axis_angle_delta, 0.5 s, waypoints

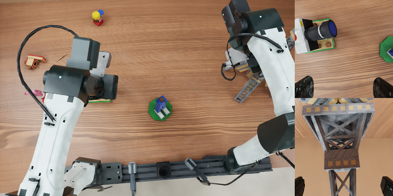R 319 -332 247, 12 -71 -70, 99 10 6, 82. L 252 172 231, 30 -12 -95, -20 -98 6, 56. Camera -4 50 883, 31 -1 -95, -7 -100 -1

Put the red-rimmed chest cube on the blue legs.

right position: 0.0 0.0 0.0; rotation: 0.17 -0.92 -0.35 0.1; gripper: 8.2
left position: 5.3 8.6 1.1; rotation: -0.02 0.03 1.00 28.0; gripper: 5.5
